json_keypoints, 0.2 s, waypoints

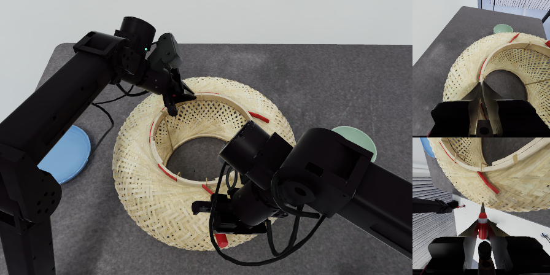R 129 -28 211, -12 46 -88, 8 -88 -47, 17. L 440 27 196, 17 -70 -70, -97 -24 1, 6. Camera 0 0 700, 54 -1 -84, -1 -100 1
{"right": {"points": [143.3, -82.8, 316.8, 127.0, -11.6, 219.8, 130.0, -44.2, 202.4]}, "left": {"points": [419.9, 111.1, 279.2, 427.8, 24.2, 195.8, 452.6, 30.4, 195.7]}}

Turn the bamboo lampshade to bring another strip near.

{"right": {"points": [147.3, -82.2, 309.8, 131.9, -18.0, 209.1, 133.6, -35.5, 199.6]}, "left": {"points": [426.7, 112.3, 274.9, 435.0, 28.1, 189.2, 454.5, 32.6, 189.0]}}
